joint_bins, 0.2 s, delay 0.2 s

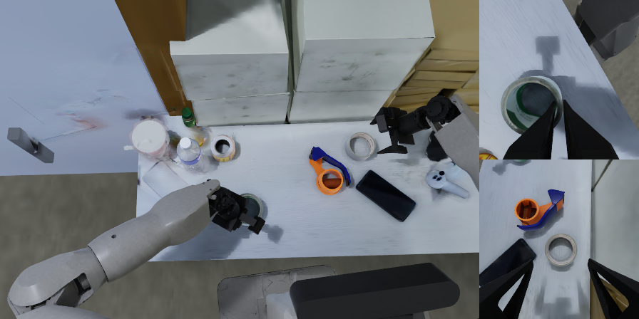R joints -19 -56 32 91 -3 -11 73, 525 -310 115, 0 54 -84, 100 -1 0, 89. L joints 47 56 -88 -112 -9 14 61, 344 125 43, -21 -27 -94, -79 61 0, 14. Camera 187 141 1253, 27 -3 -96, -13 -99 0

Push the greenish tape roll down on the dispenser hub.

128 128 128 128 128 128 128 255 129 129 129 127 129 129 129 0
